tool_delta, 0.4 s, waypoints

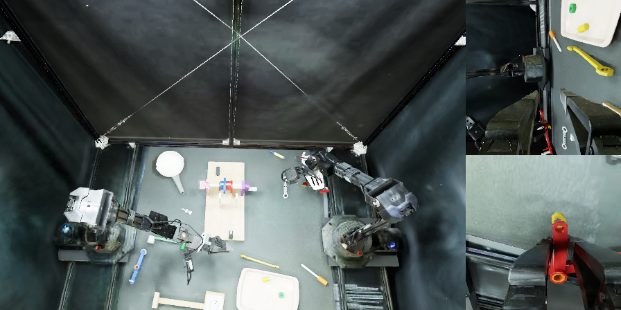R 354 1197 446, 6 99 -10, -20 11 97, 13. L 15 1115 162, 93 25 -27, -26 96 0, 24. Camera 1249, 2 90 43, 100 -2 0

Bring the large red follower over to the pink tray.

R502508493497501499487 L501501500500500500501
